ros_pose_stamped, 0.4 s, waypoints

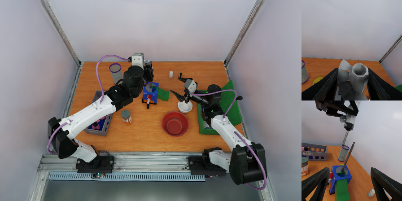R 318 -127 299, 56 83 -1, 78 -52 35, 68. L 374 25 392, 95 -24 -17, -19 -94 27, 45. Camera -160 -12 966, 51 2 -86, 1 -100 -1
right_pose: {position: {x: 0.3182, y: -0.1266, z: 0.2985}, orientation: {x: -0.560, y: -0.438, z: -0.670, w: 0.213}}
right_gripper: {position: 0.0682}
left_pose: {position: {x: 0.3735, y: 0.0247, z: 0.3923}, orientation: {x: 0.766, y: 0.012, z: 0.620, w: 0.169}}
left_gripper: {position: 0.0453}

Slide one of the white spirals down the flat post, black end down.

right_pose: {position: {x: 0.3360, y: -0.1529, z: 0.2803}, orientation: {x: -0.619, y: -0.341, z: -0.621, w: 0.340}}
right_gripper: {position: 0.0691}
left_pose: {position: {x: 0.4198, y: 0.0135, z: 0.3691}, orientation: {x: 0.775, y: -0.057, z: 0.627, w: 0.047}}
left_gripper: {position: 0.0392}
